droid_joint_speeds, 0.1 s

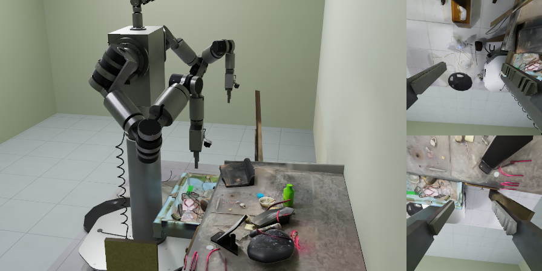R joints 145 -55 35 115 70 -111 -115, 303 -407 293, 0 2 -100, 5 -100 -2, 53. L joints -127 -59 133 -114 -51 115 -54, 381 438 310, 0 0 -100, -2 -100 0, 78. Camera 477 -1838 922, -10 93 -34, 99 10 0

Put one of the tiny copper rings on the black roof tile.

[-0.02, -0.55, -0.53, -0.36, -0.53, 0.32, 0.01, 0.35, 0.00, 0.00, 0.00, 0.00, 0.00, 0.00, 0.00, 0.00]
